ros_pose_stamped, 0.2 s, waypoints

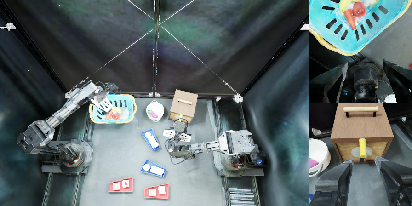R 176 -151 154, 87 -23 -43, -25 -97 1, 36. L 209 284 254, -2 2 -100, -66 -75 0, 62. Camera -222 7 1252, 43 -1 -90, 1 -100 2
right_pose: {position: {x: 0.1756, y: -0.1512, z: 0.1539}, orientation: {x: 0.838, y: -0.105, z: 0.530, w: 0.072}}
right_gripper: {position: 0.0365}
left_pose: {position: {x: 0.2095, y: 0.2844, z: 0.2538}, orientation: {x: -0.937, y: 0.350, z: 0.012, w: 0.004}}
left_gripper: {position: 0.0618}

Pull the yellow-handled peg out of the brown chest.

right_pose: {position: {x: 0.1817, y: -0.1527, z: 0.1505}, orientation: {x: 0.836, y: -0.107, z: 0.534, w: 0.071}}
right_gripper: {position: 0.0355}
left_pose: {position: {x: 0.2094, y: 0.2844, z: 0.2537}, orientation: {x: -0.936, y: 0.351, z: 0.013, w: 0.006}}
left_gripper: {position: 0.0617}
